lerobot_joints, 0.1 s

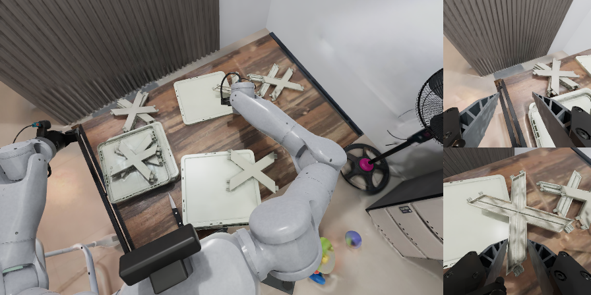R joints -55 -36 47 -84 107 38 -57, 522 -383 67, 45 -21 -87, -39 -92 2, 31. L joints 48 -43 -53 -83 -61 53 4, 608 262 175, 68 -19 -71, -27 -96 0, 57. Camera 45 -84 935, 34 -16 -93, -43 -90 0
{"right_j1.pos": -55.4, "right_j2.pos": -36.5, "right_j3.pos": 46.7, "right_j4.pos": -84.4, "right_j5.pos": 107.2, "right_j6.pos": 37.7, "right_j7.pos": -57.0, "right_grip.pos": 38, "left_j1.pos": 47.8, "left_j2.pos": -42.9, "left_j3.pos": -53.0, "left_j4.pos": -83.1, "left_j5.pos": -61.1, "left_j6.pos": 53.1, "left_j7.pos": 4.3, "left_grip.pos": 69}

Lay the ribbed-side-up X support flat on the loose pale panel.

{"right_j1.pos": -46.9, "right_j2.pos": -53.7, "right_j3.pos": 45.3, "right_j4.pos": -71.7, "right_j5.pos": 107.0, "right_j6.pos": 30.6, "right_j7.pos": -69.0, "right_grip.pos": 25, "left_j1.pos": 47.8, "left_j2.pos": -42.9, "left_j3.pos": -53.0, "left_j4.pos": -83.1, "left_j5.pos": -61.1, "left_j6.pos": 53.1, "left_j7.pos": 4.3, "left_grip.pos": 69}
